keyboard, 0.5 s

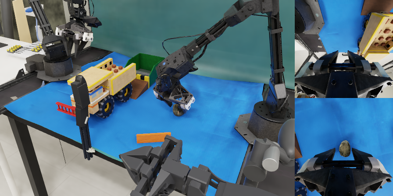R 115 518 810, 32 87 38, 75 1 -66, 60. L -291 358 947, -13 97 -22, 87 0 -49, 34. Camera 546, 0 51 86, 100 0 0

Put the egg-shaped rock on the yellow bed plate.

R> d1 s1
